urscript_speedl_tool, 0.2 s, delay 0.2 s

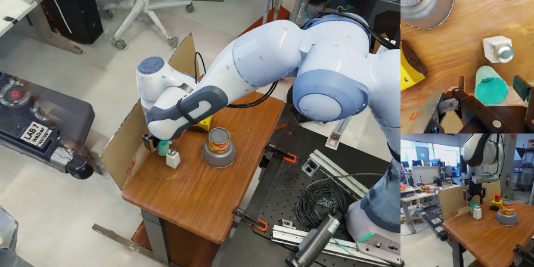R -114 953 652, 2 100 0, -63 2 -78, 76. Camera 1013, 0 81 59, 100 0 0

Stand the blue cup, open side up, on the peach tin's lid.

speedl(in_tool([-0.001, -0.001, -0.003, -0.01, -0.01, 0.01]), a=5)
rq_move(35)
